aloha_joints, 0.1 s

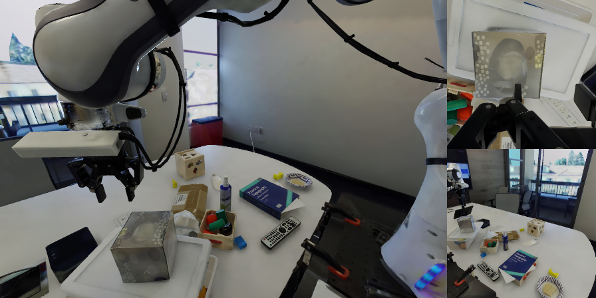R joints 37 32 -1 -93 -1 124 80, 560 402 338, 0 -1 -100, 70 71 0, 60. Camera 160 495 590, 61 -70 -37, -76 -66 0
[0.637, 0.550, -0.013, -1.618, -0.024, 2.171, 1.392, 0.68]

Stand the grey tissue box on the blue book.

[0.637, 0.587, -0.014, -1.650, -0.024, 2.239, 1.398, 0.69]
